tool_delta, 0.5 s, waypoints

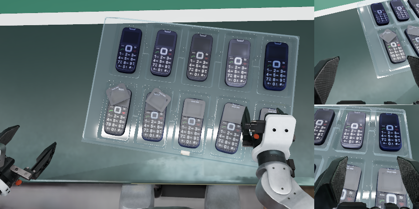R 164 610 71, 5 53 85, 100 0 -6, 59. L -287 523 17, 34 59 74, 92 -4 -39, 82. Camera 703, -9 99 15, 100 9 0

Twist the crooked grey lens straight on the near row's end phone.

R502501499500500500501 L517482615531519481500
